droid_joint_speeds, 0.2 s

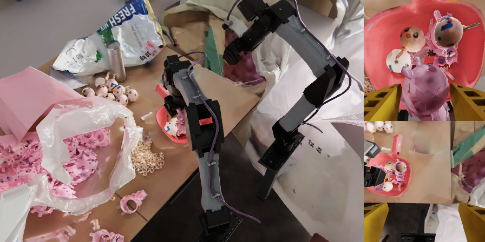R joints -9 76 96 -82 -6 -8, 278 -244 317, 48 2 -88, 1 -100 -2, 93. L joints -34 122 110 -71 6 -13, 354 -47 124, 5 -15 -99, -37 -92 12, 58. Camera -165 580 1137, 39 -46 -80, -77 -64 0

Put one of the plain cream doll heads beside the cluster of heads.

[0.80, 0.14, -0.51, 0.20, 0.29, 0.94, 0.09, 0.54, -0.45, -0.56, -0.02, 0.02, 0.00, 0.81]
